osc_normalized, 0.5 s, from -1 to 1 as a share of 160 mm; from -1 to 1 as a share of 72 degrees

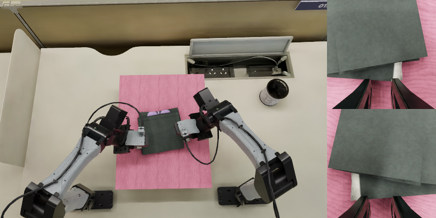R 236 -98 122, -12 45 -88, 96 28 1, 26. L 205 113 123, 0 -46 -89, -100 1 0, 25. Camera 9 8 1126, 31 -1 -95, -3 -100 0

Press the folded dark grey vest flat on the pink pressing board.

[-0.061, 0.053, 0.000, -0.005, -0.002, -0.072, 0.49, -0.005, -0.037, 0.001, -0.004, 0.000, 0.030, 0.49]
